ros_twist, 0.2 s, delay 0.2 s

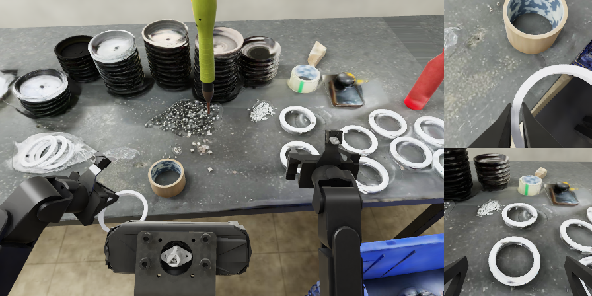R 449 -231 132, 94 -1 -33, 0 -100 3, 99. L 358 228 66, 48 -41 -77, -65 -76 -1, 10. Camera 22 -28 665, 63 1 -78, 3 -100 0

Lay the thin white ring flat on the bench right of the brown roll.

right_twist: {linear: {x: 0.000, y: 0.000, z: 0.000}, angular: {x: 0.00, y: 0.00, z: 0.00}}
right_gripper: {position: 0.099}
left_twist: {linear: {x: 0.075, y: -0.251, z: -0.007}, angular: {x: 0.01, y: 0.01, z: -0.03}}
left_gripper: {position: 0.004}
